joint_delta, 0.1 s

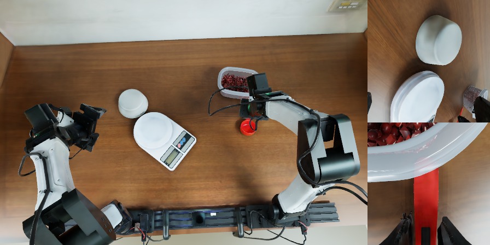R joints 8 104 58 -26 6 19, 375 -214 25, 33 -7 -94, -20 -98 0, 18. L joints 32 76 51 -40 36 -34, 302 318 142, 59 -34 -74, 64 -37 68, 94. Camera -15 51 864, 39 -1 -92, -4 -100 0

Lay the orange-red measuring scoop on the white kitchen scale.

R516420472454502516487 L500500500500500500501
